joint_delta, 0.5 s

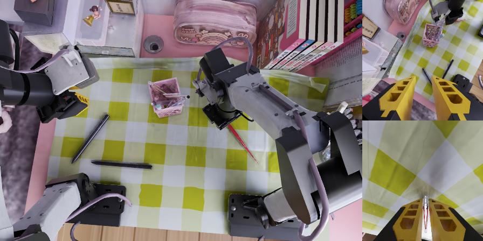R joints 28 100 55 -49 2 -12, 234 -108 19, -5 -5 -100, 65 -76 0, 8. L joints 16 69 71 -84 29 74, 214 208 226, 24 -44 -87, -87 -50 1, 29. Camera 49 -8 801, 21 2 -98, 7 -100 0

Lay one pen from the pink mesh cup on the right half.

R497505498499498497521 L500500500500500500501
